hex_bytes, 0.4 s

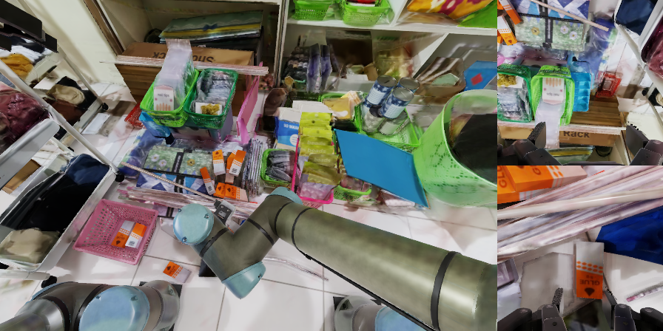R -109 688 142, 3 99 12, 85 4 -52, 45. L -415 199 392, 3 84 55, -100 0 6, 87. Camera 750, -3 86 52, 100 3 0

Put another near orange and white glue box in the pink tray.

80783981C8018128087B080080080080080080000F
